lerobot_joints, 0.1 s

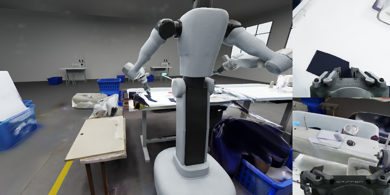R joints -121 72 72 135 19 -32 -38, 298 -342 235, 78 22 -59, 28 -96 2, 102. L joints 52 -51 -6 -83 10 39 60, 490 218 26, 23 -38 -90, -86 -52 0, 24. Camera -801 477 413, 94 -16 -30, -17 -99 0
{"right_j1.pos": -121.1, "right_j2.pos": 72.4, "right_j3.pos": 72.0, "right_j4.pos": 135.1, "right_j5.pos": 18.8, "right_j6.pos": -32.2, "right_j7.pos": -38.5, "right_grip.pos": 100, "left_j1.pos": 52.1, "left_j2.pos": -51.0, "left_j3.pos": -6.2, "left_j4.pos": -83.3, "left_j5.pos": 10.2, "left_j6.pos": 39.3, "left_j7.pos": 60.2, "left_grip.pos": 24}

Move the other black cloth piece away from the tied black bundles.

{"right_j1.pos": -121.1, "right_j2.pos": 72.4, "right_j3.pos": 72.0, "right_j4.pos": 135.1, "right_j5.pos": 18.8, "right_j6.pos": -32.2, "right_j7.pos": -38.5, "right_grip.pos": 100, "left_j1.pos": 52.2, "left_j2.pos": -51.0, "left_j3.pos": -6.0, "left_j4.pos": -82.8, "left_j5.pos": 10.3, "left_j6.pos": 38.4, "left_j7.pos": 60.0, "left_grip.pos": 24}
